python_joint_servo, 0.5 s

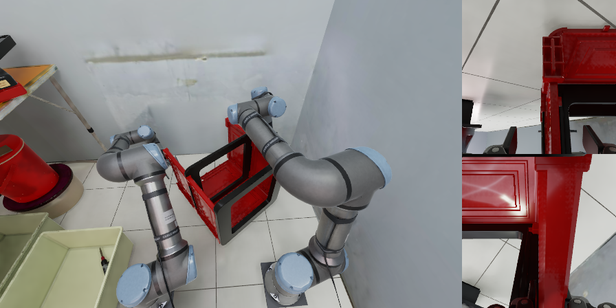R joints -74 -104 -81 -104 83 -19, 528 -284 364, -27 -21 -94, 60 -80 1, 25. L joints -70 -143 -59 -125 76 -9, 573 263 151, -69 -51 -52, 60 -80 0, 67. Camera -129 -55 1062, 68 -3 -73, -6 -100 -1
right.servo_j([-1.284, -1.815, -1.415, -1.815, 1.450, -0.332])
right.gripper.move(0.025)
left.servo_j([-1.229, -2.502, -1.030, -2.188, 1.322, -0.165])
left.gripper.move(0.067)

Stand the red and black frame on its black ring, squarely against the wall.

right.gripper.move(0.000)
left.servo_j([-1.235, -2.519, -1.086, -2.139, 1.311, -0.159])
left.gripper.move(0.049)
